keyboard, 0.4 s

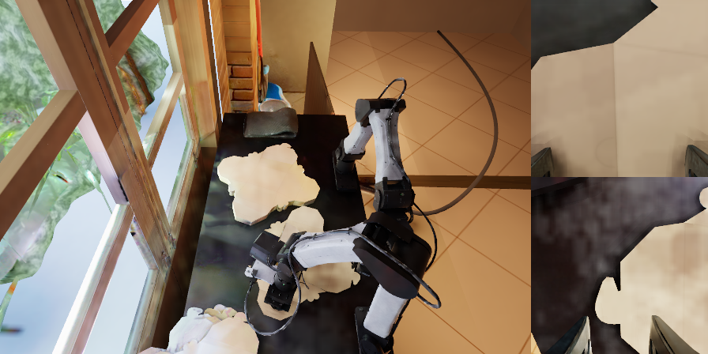R 263 869 481, -28 92 -27, -92 -17 34, 36. L 40 921 426, -10 99 5, 35 -1 94, 76. Camera 936, 0 72 69, 100 0 0

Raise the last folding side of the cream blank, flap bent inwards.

R> d1 f10 w1 L> x1
